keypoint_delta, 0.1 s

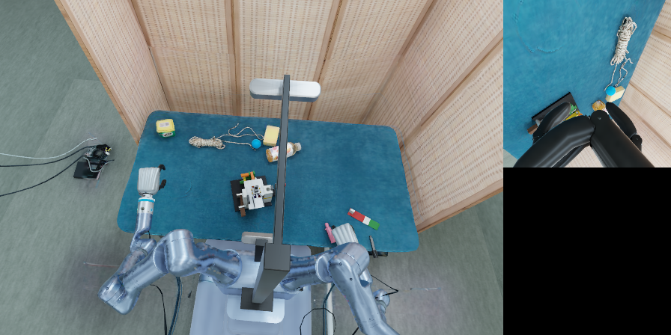R 403 1220 325, -6 99 14, -45 -16 88, 30, tips -31 99 111, -52 121 134, -52 87 95, -55 85 65, -70 83 53. L -346 1078 538, 51 70 50, -1 -57 82, 40, tips 23 97 120, 45 125 140, 38 76 82, 48 74 63, 62 70 51. Camera 1297, 2 88 47, 100 -2 0

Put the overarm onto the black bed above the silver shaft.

R510522493501501499500497511t500500500i500499500 L500500500500497504500502496t500500500i500500500l500500500
